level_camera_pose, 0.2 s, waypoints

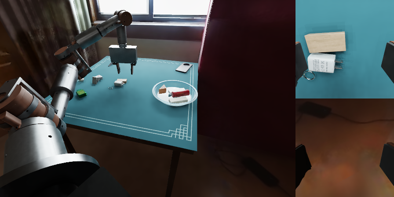R 728 803 60, 48 69 54, 77 -3 -64, 72. L -136 365 769, -1 100 0, 99 1 -11, 71. Base. Head 41 37. Camera 439, -1 59 81, 100 1 0
R682701265548569554577497436072 L466591442499600500599501489071 B500500500 E500500

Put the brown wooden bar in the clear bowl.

R682701265548569554577498436072 L458591444500600500600500495071 B500500502 E498499
